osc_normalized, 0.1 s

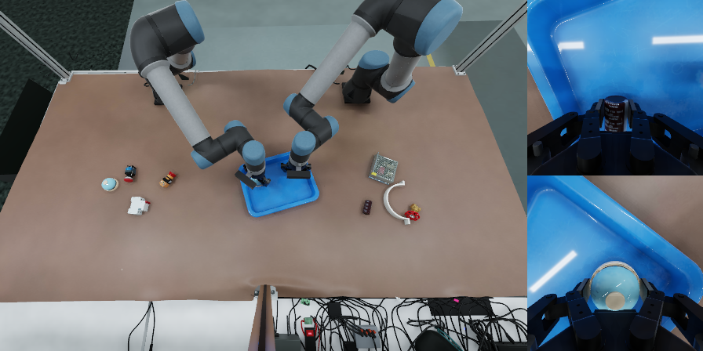R 518 -11 32, 0 0 -100, -62 -79 0, 62. L 486 159 39, 1 0 -100, -3 -100 0, 29. Camera 828 35 938, -34 -2 -94, -1 100 -2

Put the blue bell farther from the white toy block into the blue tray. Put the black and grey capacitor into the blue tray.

[-0.001, 0.003, -0.007, 0.000, 0.000, 0.000, 0.49, 0.000, 0.000, -0.007, 0.000, 0.000, 0.000, 1.00]
